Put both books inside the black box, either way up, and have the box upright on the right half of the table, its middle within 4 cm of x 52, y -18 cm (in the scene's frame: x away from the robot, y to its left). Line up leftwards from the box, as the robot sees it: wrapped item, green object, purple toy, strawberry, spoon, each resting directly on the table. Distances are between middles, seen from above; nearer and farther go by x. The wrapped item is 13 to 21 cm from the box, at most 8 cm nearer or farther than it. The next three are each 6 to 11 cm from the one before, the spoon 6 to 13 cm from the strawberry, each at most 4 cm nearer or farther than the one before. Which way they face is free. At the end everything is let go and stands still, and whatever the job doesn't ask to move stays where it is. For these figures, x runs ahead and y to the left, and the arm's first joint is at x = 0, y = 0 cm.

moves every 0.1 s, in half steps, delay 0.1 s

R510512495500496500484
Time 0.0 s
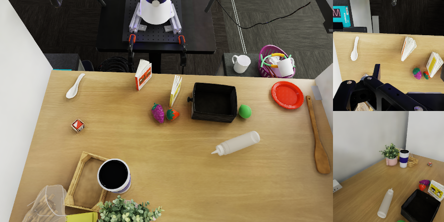C563 R477603409488599491599512500088e493555534

R518522491501490498484
R549554476503474497471
R579582460503458497481
R615610442505440494469
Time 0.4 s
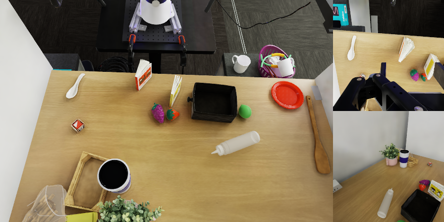C563 R480607407489599491599512507069e491554533

R638628433505426494475
R652634427508418494485
R658636422511414493494
R661634419512412495500
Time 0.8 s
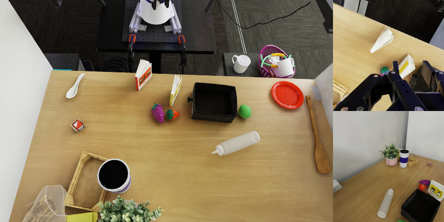C563 R500625398494599490590509542040e485548524

R662634417514412496500
R662636415514412499500
R663634410514412499500
R660634405511414499500
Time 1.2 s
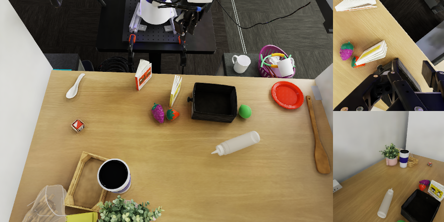C563 R523645389499600494563506577041e486540500

R658636403508416499500
R640634409506428500500
R624632419503438500500
R593612437501454498500
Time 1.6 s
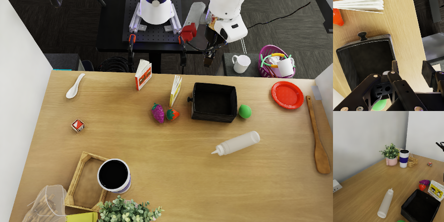C563 R544665378500600497527503596041e498539473

R568592450501468498500
R541556467503482500500
R524528478506490500500
R516506485503494500500
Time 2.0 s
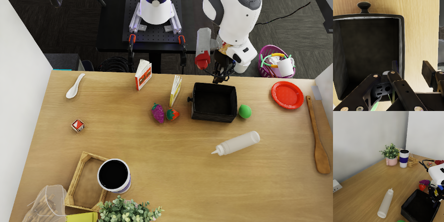C563 R553680373499600499512501599041e507543457

R512496489
R510492495
R508492496
R508492496
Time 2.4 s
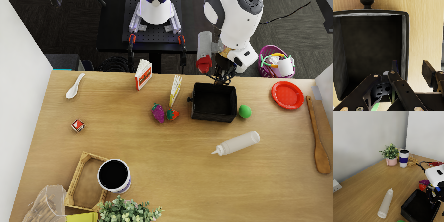C563 R554681372499600499510501599041e508544455

R508492496
R508492496
R507492498
R507492498
R507494501
R507494501
R506496502
R504496501
R504496501
R504496501
R504496501
R504496501
R504496501
R504496501
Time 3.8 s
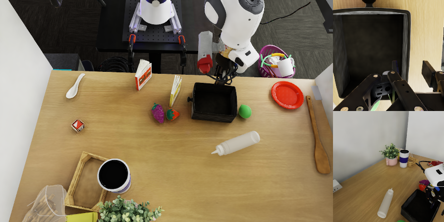C563 R554680371499600499510501600041e508544455

hold
hold
hold
hold
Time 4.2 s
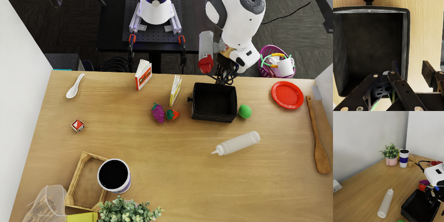C563 R555680372499600500509500600041e508545455

hold
R500514500
R501526498497500497500
R500552497
R501572496493498496500
R501580496493498496500
R500580497494498498500
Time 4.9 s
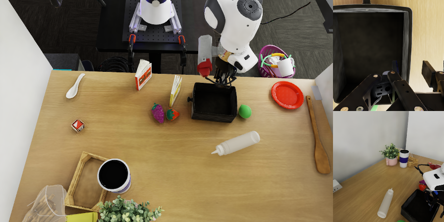C563 R555686372499600500509500600041e510546452

R497558500498498499460
R497534500500500500460
R498514496500500500463
R502502491497500497473
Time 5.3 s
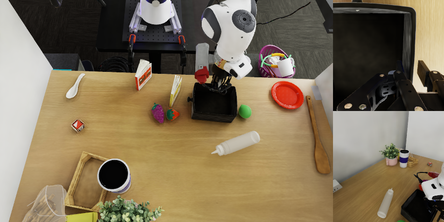C563 R554695373499600501509499600023e513549447

R501498493496500499483
R500498494496500499492
R498500496497500497494
R498500496498500499494
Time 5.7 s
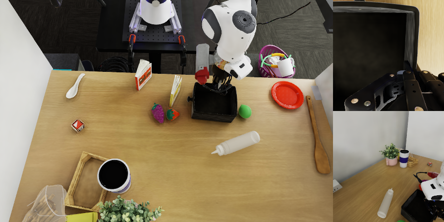C563 R555695372499600501509499600006e513550446

R498500496498500499494
R498500496
R498500496
R498500496
R498500496
R498500496
R498500496
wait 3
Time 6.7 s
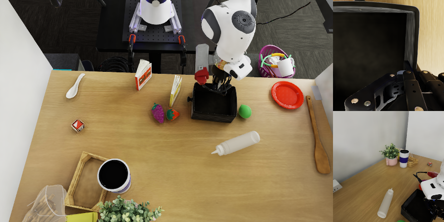C563 R554695372499600501509499600006e513550446

hold
hold
hold
hold
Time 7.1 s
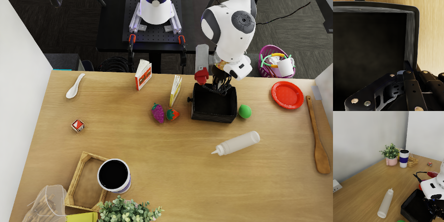C563 R555695372499600501509499600006e512550446

hold
R499484504
R496468507503500503494
R495430509
R494394510505500504494
R491362511
R488344511
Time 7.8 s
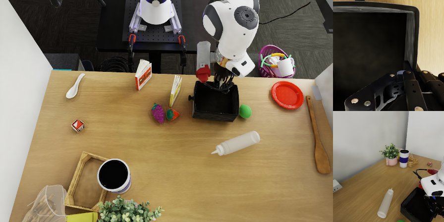C563 R555689371499600501508499600006e511547450

R464342511
R441346513502502501494
R399364511
R367380511500504500494
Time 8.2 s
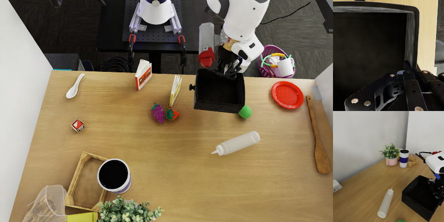C563 R552668370499600501509499600006e504542461

R335416515500506500494
R317446520500506500494
R311470525
R311484528502504501494
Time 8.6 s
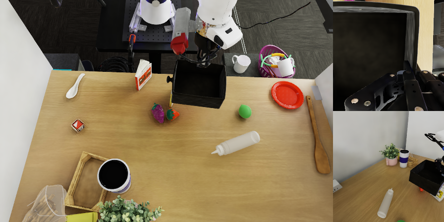C563 R529655368500600499512501599006e496538471

R312490527503504503494
R313490525503504503494
R316490522502504501494
R317490520502504501494
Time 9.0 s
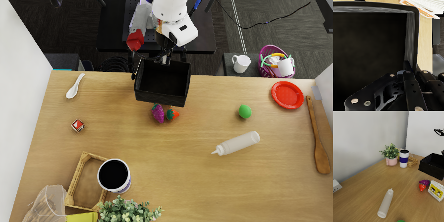C563 R500655368500600499515501599006e490538476

R320494520502504501494
R324498518
R342524516503504503494
R357550507
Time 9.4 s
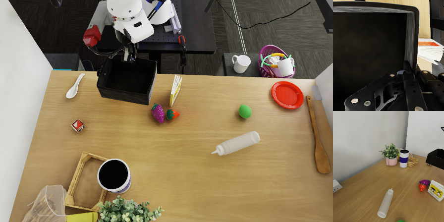C563 R470656371501600499518501598006e487538476

R391586499
R419612494
R454630492
R478636495
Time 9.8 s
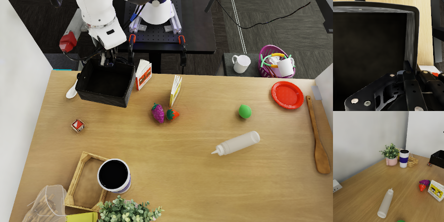C563 R456666371500600499518501598006e485539469

R490630497
R494620498
R498592496499502502494
R498566496496502502494
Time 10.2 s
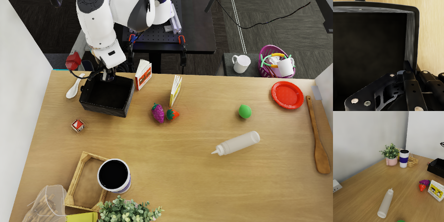C563 R454686371499600501518500598006e487543454

R497542495494500500495
R497524495494500500495
R497514497
R500510500
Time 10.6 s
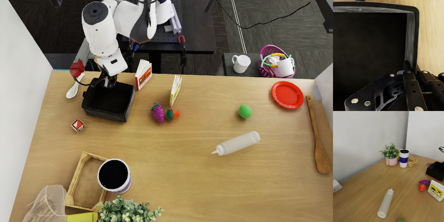C563 R454694370498600499519501598006e487547446

R503504503500500497495
R503502505503500497495
R503500505
R503498503
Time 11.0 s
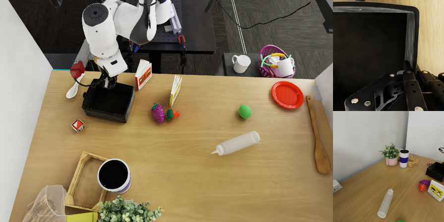C563 R454695370498600499518501598006e487547445

R503496503503500497521
R503496503503500497521
R503496503503500497519
R504496501503502497509
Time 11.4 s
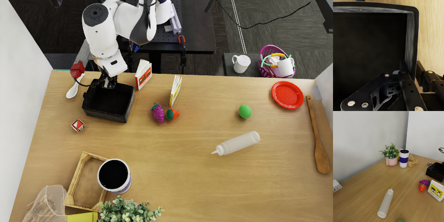C563 R453695370498600499518501598022e487547445

R504496501
R506496502
R506496502
R506496502
R504496501
R504496501
R504496501
R504496501
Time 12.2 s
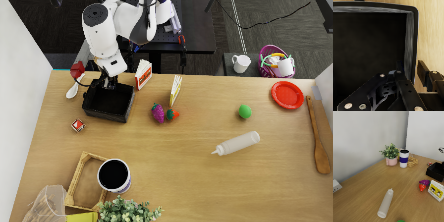C563 R454695370498600499519501598027e487547445

R504496501
R504496501
R504496501
R503496500
R500496500
hold
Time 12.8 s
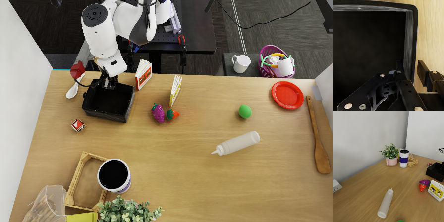C563 R454695371499600500519500598027e487547445

hold
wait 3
R503482503503500500500
R505466507
R495432506506508500500
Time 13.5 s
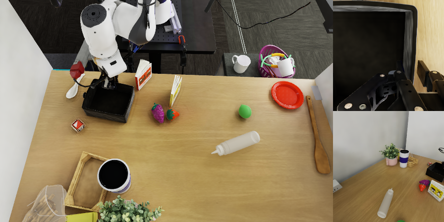C563 R454694371500600501519499598027e487547446

R484404510504516501500
R458394512503542503500
R439398513502564504500
R417430514500590506508
